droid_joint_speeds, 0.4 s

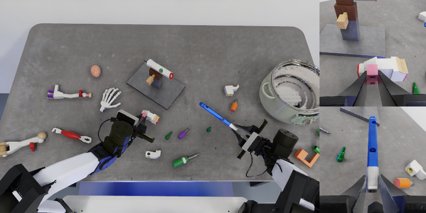R joints -26 83 23 17 -55 -67, 317 -298 74, 71 56 -43, 71 -57 42, 16. L joints -42 86 36 23 -12 -5, 336 52 119, 76 -43 -48, -48 -87 1, 13. Camera -1 4 928, 43 -2 -90, 0 -100 2

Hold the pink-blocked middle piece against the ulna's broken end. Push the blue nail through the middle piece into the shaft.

[0.26, -0.59, -0.58, 0.81, -0.05, -0.52, 1.00, 0.03, 0.35, 1.02, -0.66, 0.17, 0.10, 1.00]
